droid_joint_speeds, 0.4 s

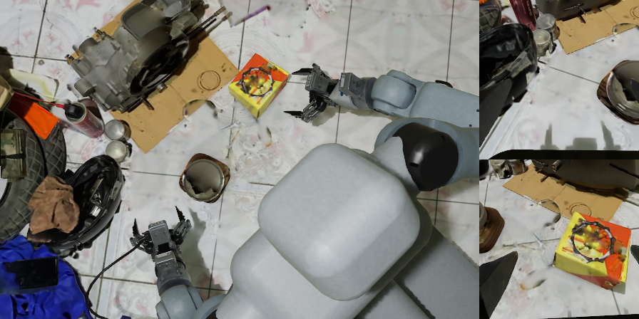R joints -113 45 35 112 24 -5 -17, 295 -264 215, 65 41 -64, 55 -83 2, 101. L joints 110 -63 -29 -120 -8 16 9, 302 188 223, 73 -31 -61, -43 -90 -6, 101. Camera 78 116 1739, 12 -11 -99, -69 -72 0

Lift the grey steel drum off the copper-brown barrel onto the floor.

[0.34, -0.13, -0.32, -0.06, -0.18, -0.07, -0.18, 0.00, -0.17, 0.21, 0.10, 0.11, 0.04, 0.02, 0.23, 0.00]
